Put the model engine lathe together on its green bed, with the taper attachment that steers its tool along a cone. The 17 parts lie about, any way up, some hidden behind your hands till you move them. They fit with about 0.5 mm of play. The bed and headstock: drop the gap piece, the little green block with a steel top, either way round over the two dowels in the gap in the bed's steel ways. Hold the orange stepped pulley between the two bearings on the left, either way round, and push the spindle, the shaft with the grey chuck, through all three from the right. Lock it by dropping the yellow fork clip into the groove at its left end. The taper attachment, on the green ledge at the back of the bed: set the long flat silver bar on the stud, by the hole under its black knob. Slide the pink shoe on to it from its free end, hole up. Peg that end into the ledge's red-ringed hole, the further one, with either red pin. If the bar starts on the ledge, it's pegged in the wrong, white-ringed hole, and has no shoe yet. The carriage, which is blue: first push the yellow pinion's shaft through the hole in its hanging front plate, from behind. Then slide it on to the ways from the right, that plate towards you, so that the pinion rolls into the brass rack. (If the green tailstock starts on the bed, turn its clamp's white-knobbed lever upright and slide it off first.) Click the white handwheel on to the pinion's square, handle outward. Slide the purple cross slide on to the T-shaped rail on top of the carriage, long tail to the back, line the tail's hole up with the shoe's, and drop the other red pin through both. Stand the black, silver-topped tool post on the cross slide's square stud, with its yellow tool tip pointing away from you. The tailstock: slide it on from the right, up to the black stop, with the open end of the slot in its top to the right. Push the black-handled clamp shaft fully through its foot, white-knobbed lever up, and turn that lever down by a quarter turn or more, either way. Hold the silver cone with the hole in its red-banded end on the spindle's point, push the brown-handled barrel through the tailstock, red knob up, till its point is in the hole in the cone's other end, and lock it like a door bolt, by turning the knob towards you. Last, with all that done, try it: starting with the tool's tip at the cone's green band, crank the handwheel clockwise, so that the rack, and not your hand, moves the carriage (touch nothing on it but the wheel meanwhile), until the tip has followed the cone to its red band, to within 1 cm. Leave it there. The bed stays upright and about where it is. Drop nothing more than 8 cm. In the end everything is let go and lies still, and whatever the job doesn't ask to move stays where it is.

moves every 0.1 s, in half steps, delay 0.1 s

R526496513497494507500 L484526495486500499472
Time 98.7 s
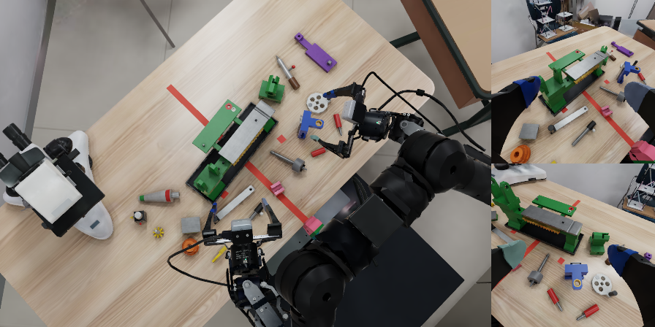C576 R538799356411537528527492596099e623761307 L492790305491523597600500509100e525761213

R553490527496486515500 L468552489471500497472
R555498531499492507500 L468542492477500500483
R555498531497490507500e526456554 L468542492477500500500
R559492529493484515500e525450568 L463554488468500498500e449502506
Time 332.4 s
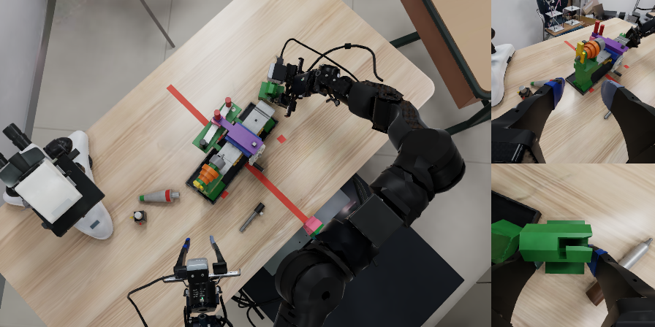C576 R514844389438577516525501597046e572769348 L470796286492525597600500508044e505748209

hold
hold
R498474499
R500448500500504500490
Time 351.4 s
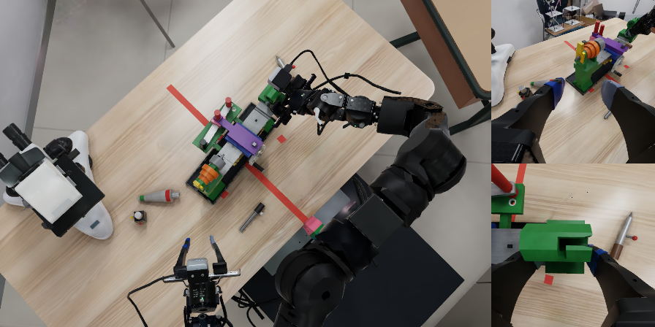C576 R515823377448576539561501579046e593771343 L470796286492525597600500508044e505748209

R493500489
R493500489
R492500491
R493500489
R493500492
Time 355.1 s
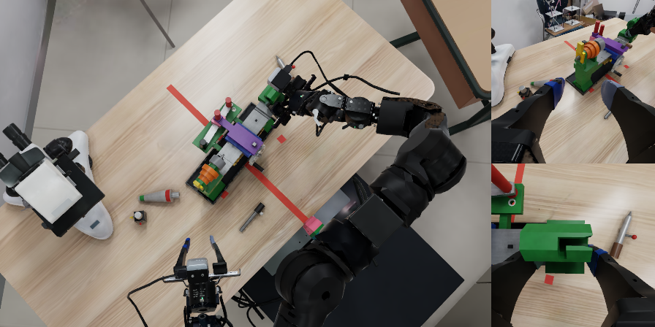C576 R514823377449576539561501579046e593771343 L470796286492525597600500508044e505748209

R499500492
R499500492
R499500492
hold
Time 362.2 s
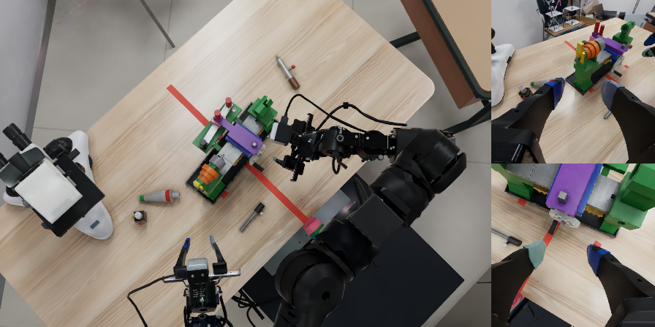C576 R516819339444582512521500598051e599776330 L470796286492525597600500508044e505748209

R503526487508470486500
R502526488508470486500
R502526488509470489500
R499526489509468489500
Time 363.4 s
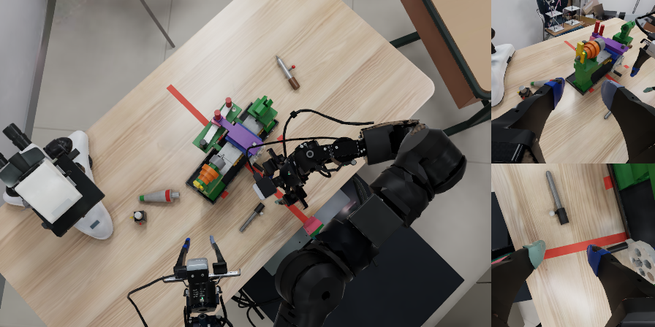C576 R512832314467592477444500583051e583778335 L470796286492525597600500508044e505748209

R486528502513476490500
R488524511512484492500
R490522515511490493500
R491520518511494496500
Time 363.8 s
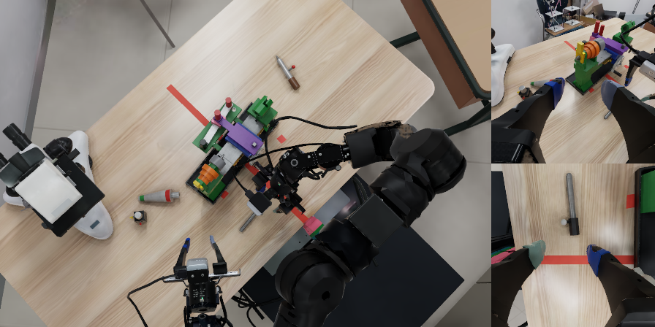C576 R510836310476594474430502571051e575778335 L470796286492525597600500508044e505748209

R494520521511496496500e476490517
R494518521508496496500e476488517
R492516527511496496500
R490516522511496496500
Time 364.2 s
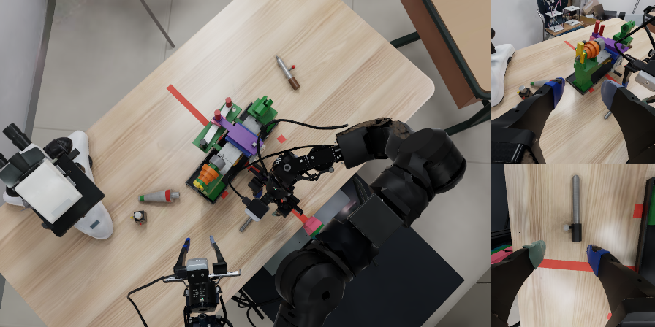C576 R509838308480595474425502566051e571777336 L470796286492525597600500508044e505748209

R491516518510498498500
R494512523508502499500
R497508529508506499500
R498508532508506499500
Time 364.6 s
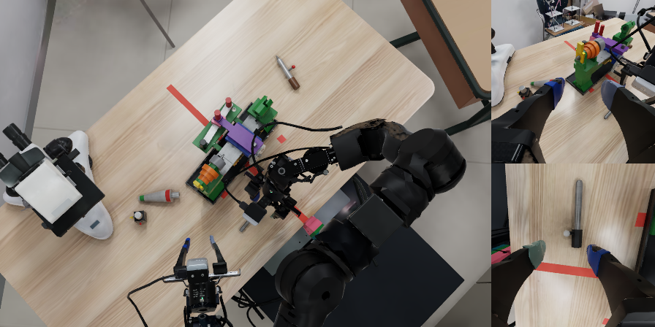C576 R508839307482595474422503563051e568777335 L470796286492525597600500508044e505748209

R499508530508506499500
R499506530508506499500
R499506530507506501500
R500506523506506499500
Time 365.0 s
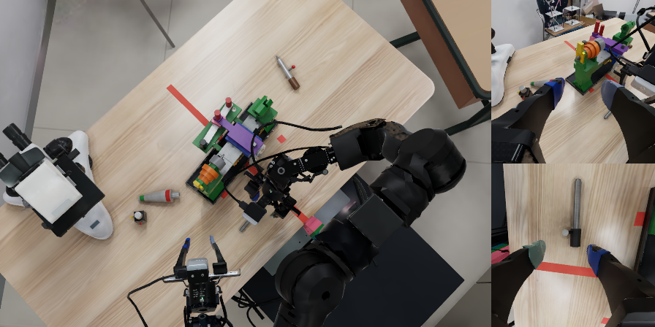C576 R508839308482595475422502563051e568777335 L470796286492525597600500508044e505748209

R502504517504504498500
R498502509
R499500504
hold
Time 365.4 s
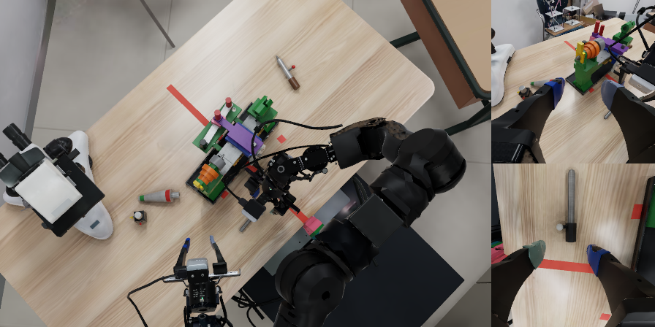C576 R508840310482596477423501564051e568777336 L470796286492525597600500508044e505748209

hold
hold
R499516502502502501474
R497528500502504501474
R500528500500504500486
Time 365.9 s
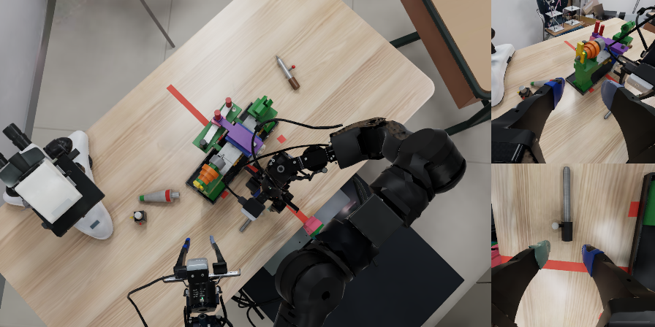C576 R507842312481596479425499566026e568777335 L470796286492525597600500508044e505748209

R500522490
R499520492
R499518492
R501512493
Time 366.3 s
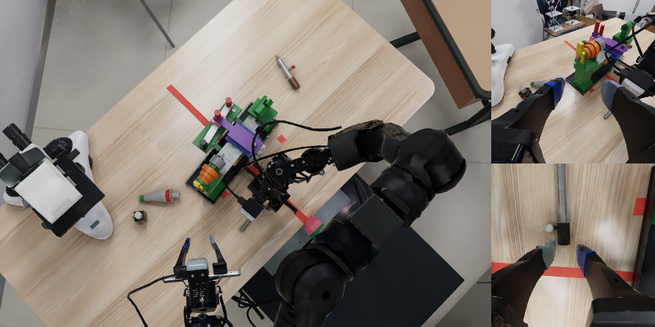C576 R507846311481596479425500567025e567777334 L470796286492525597600500508044e505748209

R501510493
R498514493
R499516492
R498514493
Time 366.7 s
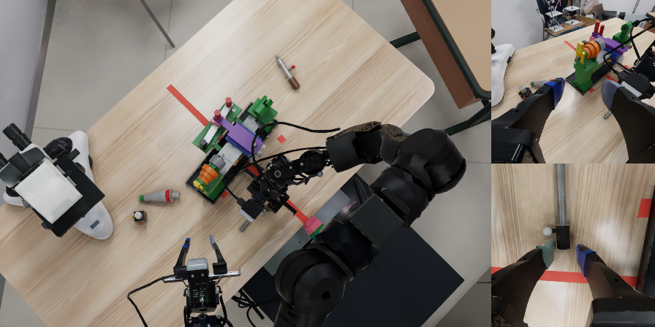C576 R507848311481596479425500567025e566777333 L470796286492525597600500508044e505748209

R498506493500500500482
R499502494500500500482
R499500494500498500491
R499500494500498500493
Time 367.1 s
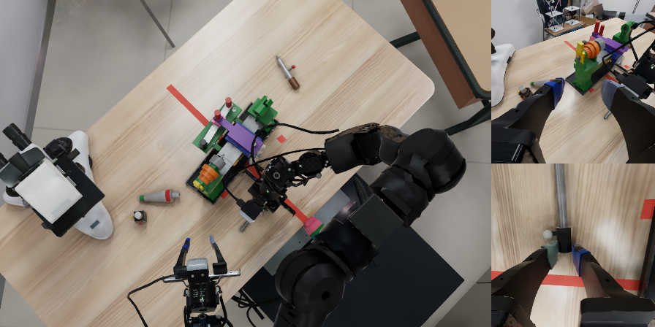C576 R506849311481596479426500567016e565778333 L470796286492525597600500508044e505748209

R499500494500498500493
R501500496500498500492
hold
hold
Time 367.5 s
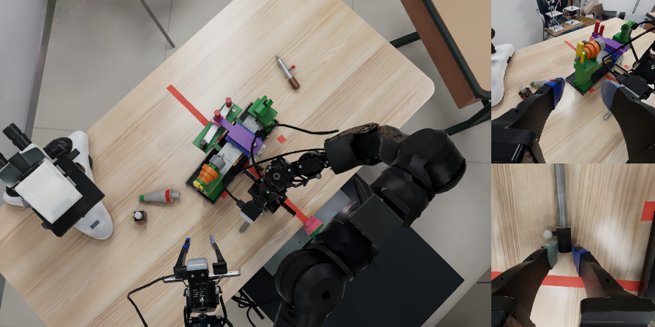C576 R506849310481596479425500567016e565778333 L470796286492525597600500508044e505748209

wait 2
R500472497497504500490
R500442500496506499490
R496422499486518499490
R496420505480530499490
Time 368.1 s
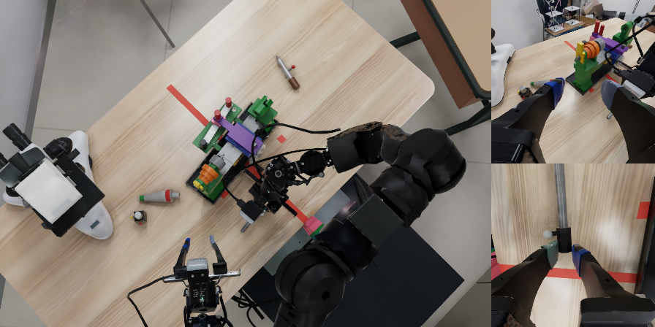C576 R507843309482596477427503569016e567778334 L470796286492525597600500508044e505748209

R498420506478534498490
R502424507478534498490
R502422510478534498490
R506422512478534498490
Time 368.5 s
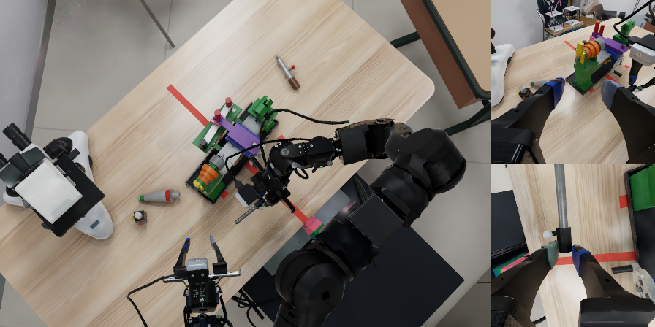C576 R507825310478592467447517583016e572777336 L470796286492525597600500508044e505748209

R506420518480534499490
R509420520480534499490
R513422526481534498490e526480534
R516422528481534498490e527476540
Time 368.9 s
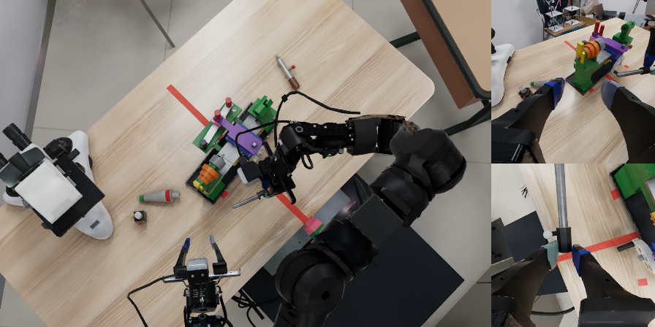C576 R510810313472587459470533590016e577776339 L470796286492525597600500508044e505748209

R521424540484534497490
R523424544483534499490
R531434553483534499490
R536442560483536499490e559462535
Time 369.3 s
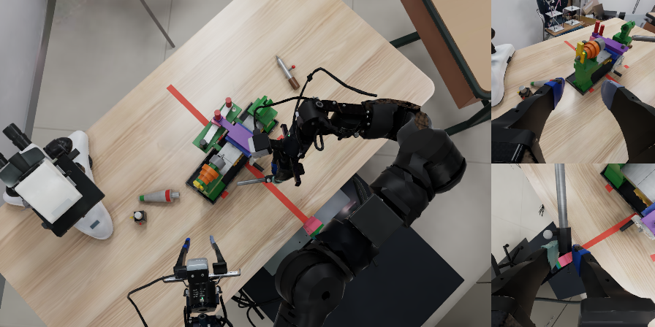C576 R514796320464582455491545589016e584771345 L470796286492525597600500508044e505748209

R543464565485534496490e571460526
R545482569490532497490
R534492550491524498490
R533512545491522498490
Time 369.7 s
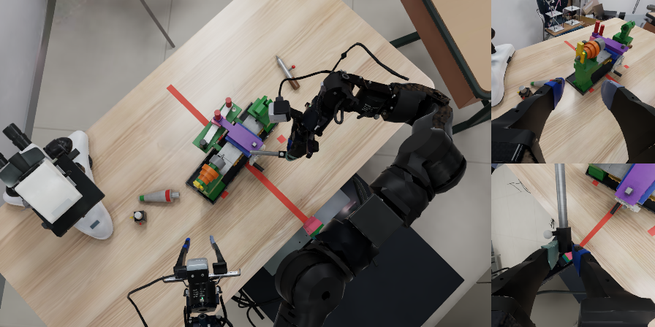C576 R521791331457579456509553584016e595767347 L470796286492525597600500508044e505748209

R534528548487526500490
R535536546488526496490e541506469
R531548538488526496490e528518459
R523556529486526502490
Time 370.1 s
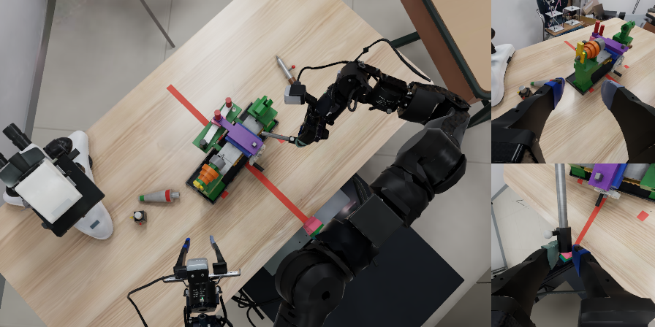C576 R527796339451576457522558578016e603765344 L470796286492525597600500508044e505748209

R521556525486524499490
R518560519487524497490
R512566517489526501490e497536446
R513568513489524501490e489540440
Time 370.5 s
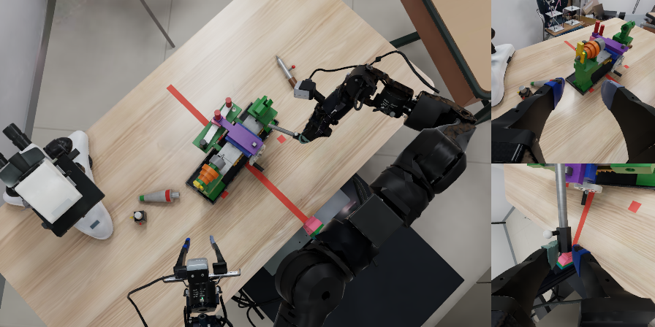C576 R531809345443573461535564568016e606769336 L470796286492525597600500508044e505748209

R506544505490518502490
R503534503493514502490
R501534506496514502490
R502536504494512501490e484522469
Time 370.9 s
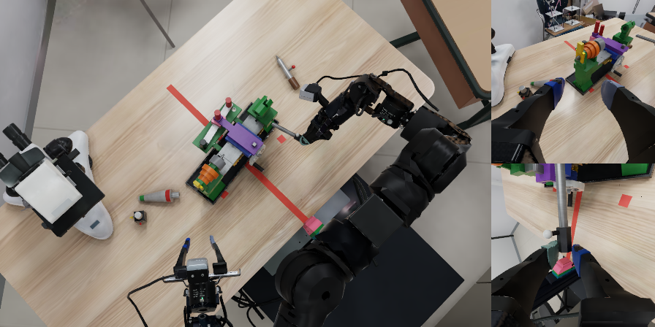C576 R532818345438570464542568560016e604774329 L470796286492525597600500508044e505748209

R500528503494510501490e481522469
R496520502495510503490
R500516503497508503490
R502516504497508500490
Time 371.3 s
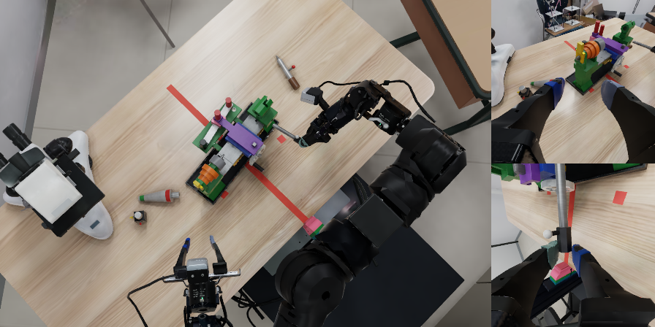C576 R532823345436569465544570556016e602777325 L470796286492525597600500508044e505748209

R501514506497508500490
R499514504499506502490e487510484
R499514504499506502490e485512483
R499506502
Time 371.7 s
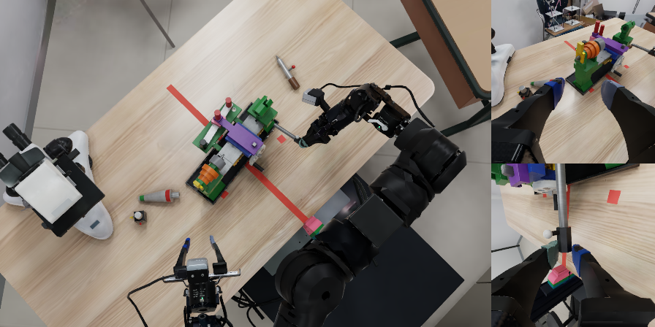C576 R532826346435568467546570554016e601778323 L470796286492525597600500508044e505748209

hold
hold
hold
hold
hold
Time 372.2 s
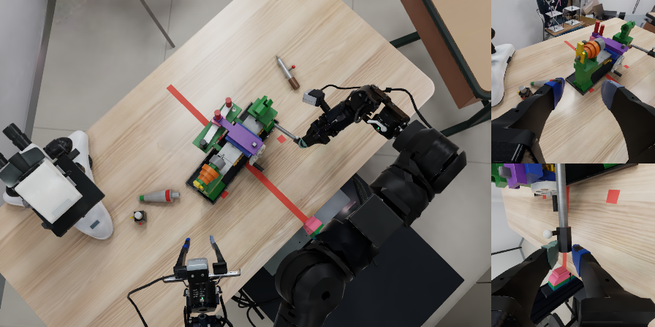C576 R532826346434568467547571553016e600778322 L470796286492525597600500508044e505748209

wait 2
R499500504503502500490
R497500507508506499490
R497500507508506499490
R495496503
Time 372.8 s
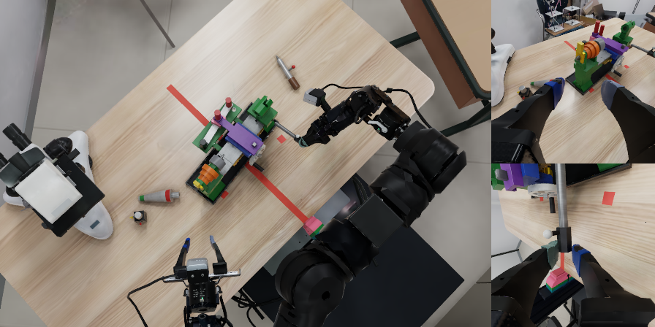C576 R532826347434570471549569554016e601778322 L470796286492525597600500508044e505748209

R496496505
R496496505
R497496503
R497498503
R497498503
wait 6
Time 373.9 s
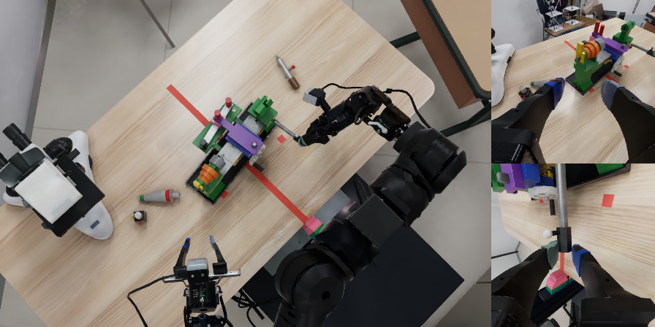C576 R532826347434570472549568554016e601778321 L470796286492525597600500508044e505748209

R497498500
R496496502500500503490
R496496502
R496498502
R497498503499500502490
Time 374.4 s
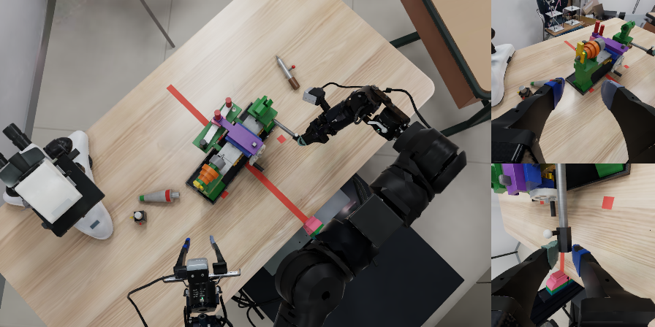C576 R531826347434569472548568555016e600778322 L470796286492525597600500508044e505748209

R499500502
R497502500
R496502502
R496502502
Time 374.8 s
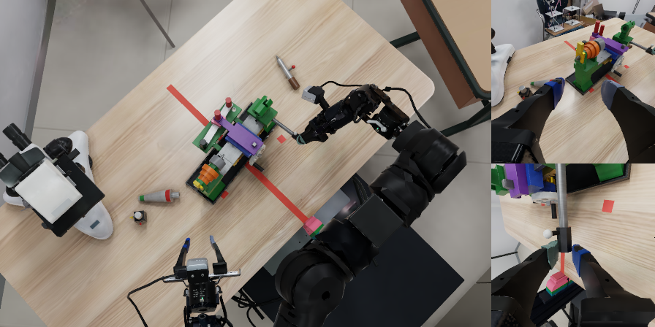C576 R531825348433569472548568555016e600778322 L470796286492525597600500508044e505748209

R492502504
R492502504
R492502504
R496502502
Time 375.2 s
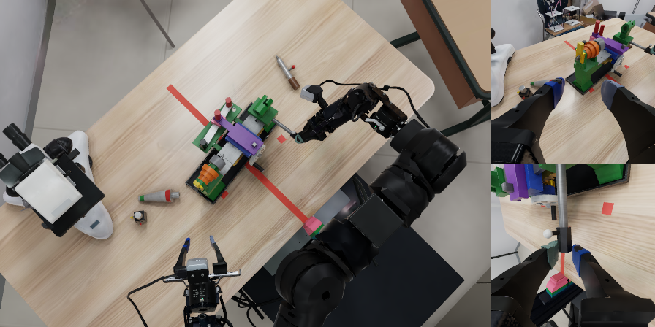C576 R530825349433569472548568555016e599779323 L470796286492525597600500508044e505748209

hold
hold
hold
R500500500497500500507
R502498501496498502500
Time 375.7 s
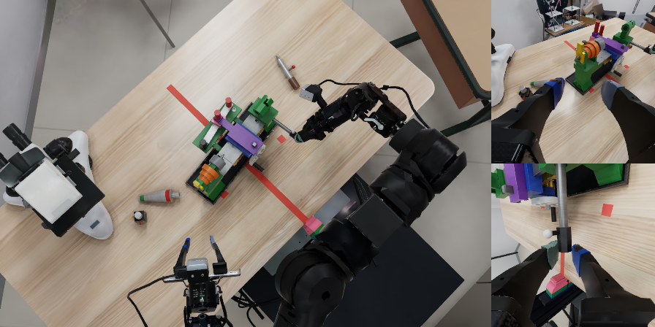C576 R529825349433569472548569555016e598779324 L470796286492525597600500508044e505748209

R498498506
R494500511
R489500514
R484500513
